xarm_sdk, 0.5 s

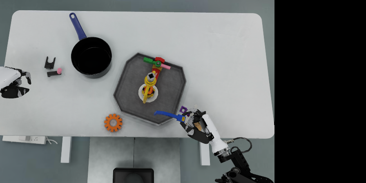R 293 -158 172, 26 91 33, 96 -25 -9, 21, tips -54 116 196, -56 175 187, -64 128 153, -84 130 144, -104 131 134. L 402 386 150, -11 -64 -76, 98 -18 1, 16, tips 38 131 190, 45 178 196, 56 131 159, 76 135 150, 96 137 141. Camera 181 -6 993, 24 0 -97, 2 -100 0
right.set_servo_cartesian([293.5, -157.6, 171.6, -15.7, -70.1, -89.6])
right.set_gripper_position(184)
right.move_thumb(-53.9, 116.2, 196.2)
right.move_index(-55.7, 174.9, 187.3)
right.move_middle(-63.5, 128.3, 152.7)
right.move_ring(-84.0, 130.5, 144.2)
right.move_little(-103.6, 130.9, 133.8)
left.set_servo_cartesian([402.4, 386.3, 150.4, 179.5, 40.5, 79.4])
left.set_gripper_position(147)
left.move_thumb(38.1, 130.8, 190.4)
left.move_index(44.9, 177.8, 195.5)
left.move_middle(55.7, 130.6, 159.1)
left.move_ring(75.7, 134.5, 150.2)
left.move_little(95.6, 137.5, 140.9)

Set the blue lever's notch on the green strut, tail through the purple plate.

right.set_servo_cartesian([308.0, -252.0, 137.3, -10.2, -84.5, -105.3])
right.set_gripper_position(0)
right.move_thumb(-53.9, 116.1, 196.2)
left.set_servo_cartesian([401.7, 388.5, 148.7, 180.0, 40.3, 80.0])
left.set_gripper_position(197)
left.move_thumb(38.0, 131.3, 190.2)
left.move_index(45.0, 177.3, 195.6)
